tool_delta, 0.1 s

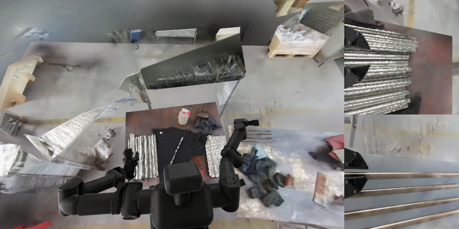R 654 1316 450, 49 87 8, -3 11 -99, 14. L -304 1237 225, -7 79 61, 99 0 12, 28. Camera 1336, 0 91 42, 100 0 0

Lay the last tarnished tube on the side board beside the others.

R502500499500501500486 L500500500500500500499
